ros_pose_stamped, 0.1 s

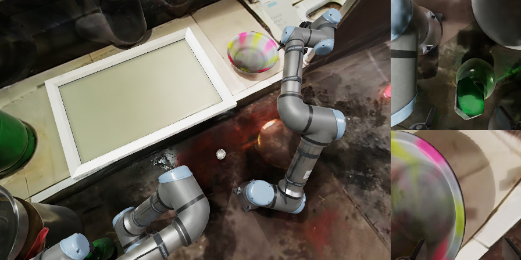R 598 -828 269, 26 22 -94, -72 -61 -34, 88. L 113 478 289, -2 -6 -100, -18 98 -5, 70. Camera 73 1 1263, 31 -15 -94, -44 -90 0
right_pose: {position: {x: 0.5977, y: -0.8276, z: 0.2687}, orientation: {x: -0.893, y: 0.416, z: -0.071, w: 0.155}}
right_gripper: {position: 0.0876}
left_pose: {position: {x: 0.1126, y: 0.4778, z: 0.2890}, orientation: {x: 0.090, y: -0.995, z: 0.028, w: 0.015}}
left_gripper: {position: 0.0703}

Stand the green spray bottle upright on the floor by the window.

right_pose: {position: {x: 0.5976, y: -0.8275, z: 0.2688}, orientation: {x: -0.893, y: 0.416, z: -0.071, w: 0.155}}
right_gripper: {position: 0.0874}
left_pose: {position: {x: 0.1111, y: 0.4845, z: 0.2697}, orientation: {x: 0.083, y: -0.996, z: 0.027, w: 0.015}}
